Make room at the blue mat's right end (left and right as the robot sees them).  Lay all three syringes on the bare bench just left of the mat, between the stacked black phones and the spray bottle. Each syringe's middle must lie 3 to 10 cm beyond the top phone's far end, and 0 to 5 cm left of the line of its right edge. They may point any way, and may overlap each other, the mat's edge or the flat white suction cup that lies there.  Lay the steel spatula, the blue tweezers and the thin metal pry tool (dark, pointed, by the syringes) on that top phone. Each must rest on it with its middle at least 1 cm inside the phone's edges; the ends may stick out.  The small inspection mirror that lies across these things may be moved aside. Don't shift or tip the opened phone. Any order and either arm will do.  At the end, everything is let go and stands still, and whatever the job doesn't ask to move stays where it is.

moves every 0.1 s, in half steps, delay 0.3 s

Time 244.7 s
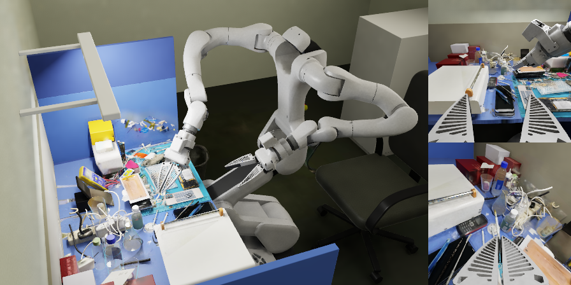C535 R449783574460567437409476533004e482698707 L517770581414539468466501594119e671710594

R503574514517502489496e536560460
R505574526515504489496e530548473
R509564527513504488496e525536479
R510542519510502491496e516522485
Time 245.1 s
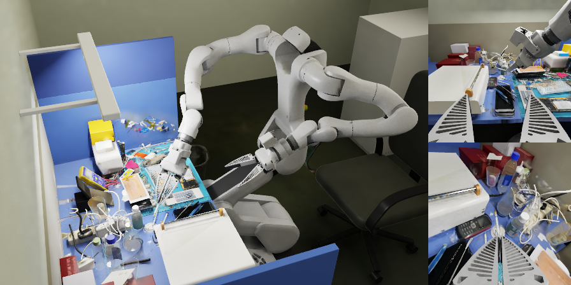C535 R447791568464573442407476527004e488711697 L517770581414539468466501594119e671710594

R510528512506500496496e508512495
R508516507
R506512507
R506512507
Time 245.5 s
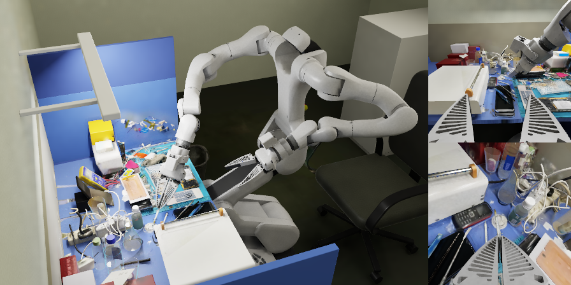C535 R447799571467578447406479528004e492717693 L517770581414539468466501594119e671710594

R506512507
R504508506
R503506503
R501504503
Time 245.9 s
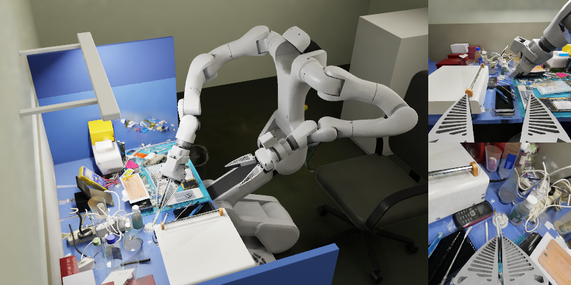C535 R448800571467579448406479528004e492717693 L517770581414539468466501594119e671710594

hold
hold
R499508502
R500516500
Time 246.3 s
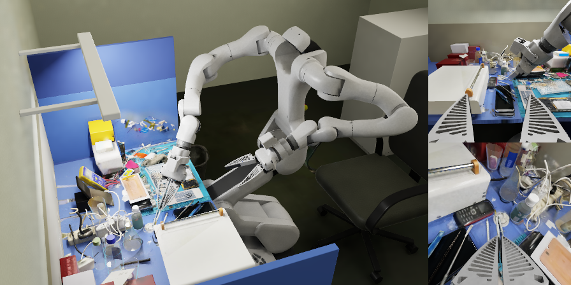C535 R448800572467579448406479527004e493718693 L517770581414539468466501594119e671710594

R500520500
R501516496
R501514496
R501510496
R504508495
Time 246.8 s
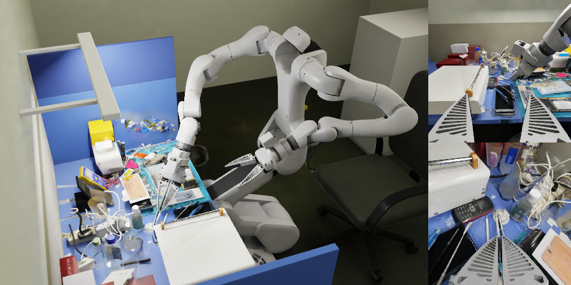C535 R448803572467579449406479527004e493719693 L517770581414539468466501594119e671710594

R502506494
R501502496498500499514
R501498496498500499508
R501494496500500500506
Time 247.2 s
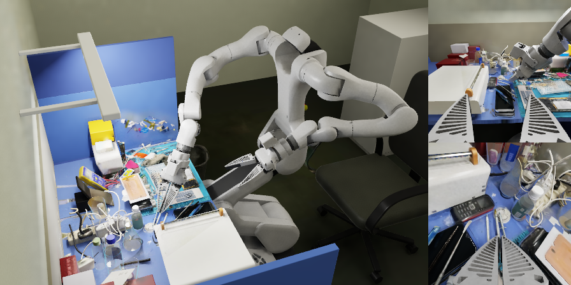C535 R448805572467579449406479527004e494720693 L517770581414539468466501594119e671710594

R504488495
R507476494
R505460493
R498466493
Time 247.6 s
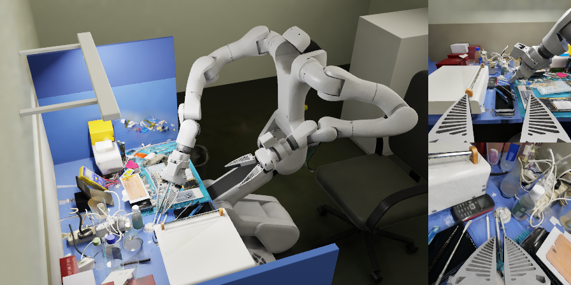C535 R448806572467579449406479527013e494720693 L517770581414539468466501594119e671710594

R495482496
R495488496
R495490496
R495490496
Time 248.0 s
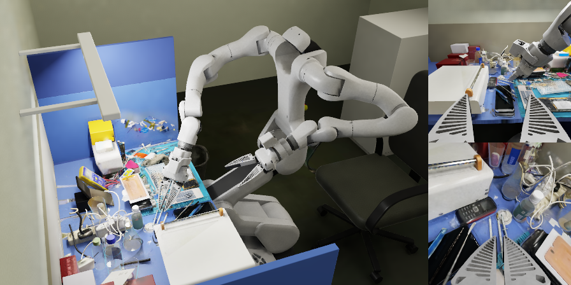C535 R450802572468580449406479527012e493718693 L517770581414539468466501594119e671710594

R495490496
R497492497
R499494497
hold
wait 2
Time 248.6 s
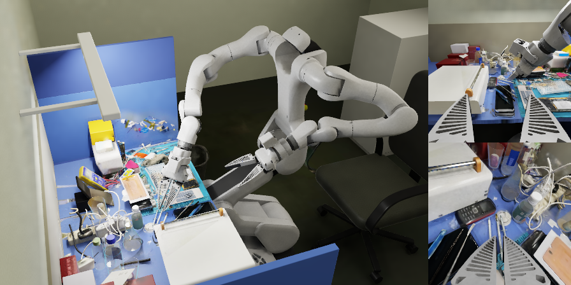C535 R449801572467579449406479527012e493718693 L517770581414539468466501594119e671710594

hold
R511462511
R522424521
R519414524499500502540
R514424525499500502540
R512440519500498500530
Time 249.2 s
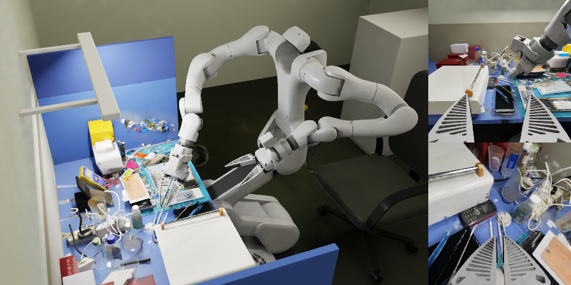C535 R451796572468579448406480528012e492716694 L517770581414539468466501594119e671710594

R507452515502498501511
R501474509501500503505
R499492504
hold
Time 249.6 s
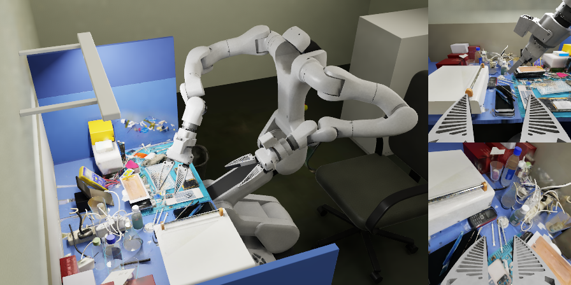C535 R455782576468579448406480527056e488711698 L517770581414539468466501594119e671710594

hold
hold
hold
hold
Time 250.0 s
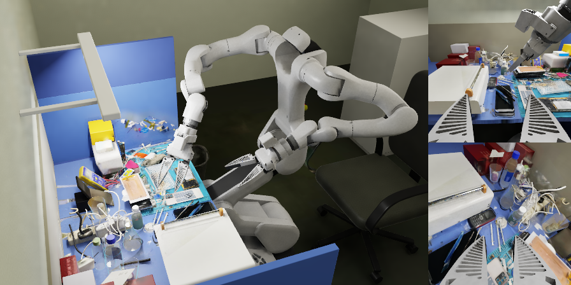C535 R455779577467579448406479527059e487710699 L517770581414539468466501594119e671710594

hold
hold
hold
hold
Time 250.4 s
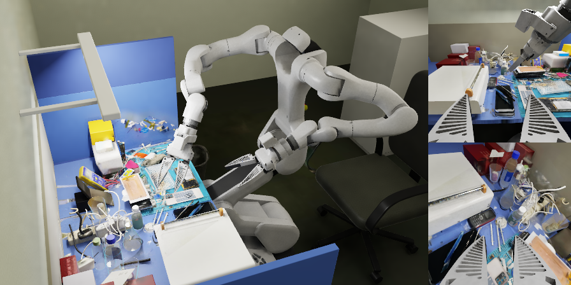C535 R455779577467579448406479527059e487710699 L517770581414539468466501594119e671710594

hold
hold
hold
hold
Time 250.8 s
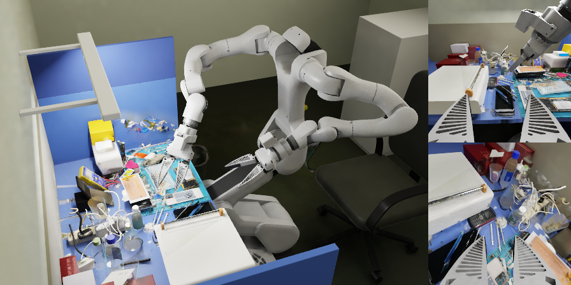C535 R455779577467579448406479527059e487710699 L517770581414539468466501594119e671710594

hold
hold
hold
hold
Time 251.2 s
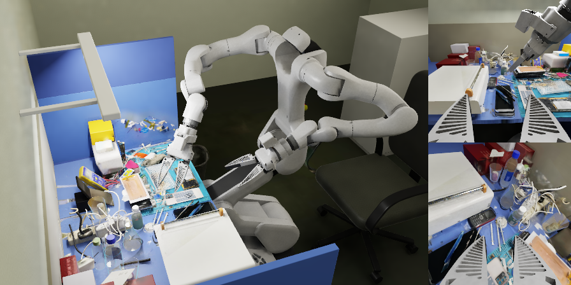C535 R455779577467579448406479527059e487710699 L517770581414539468466501594119e671710594

done
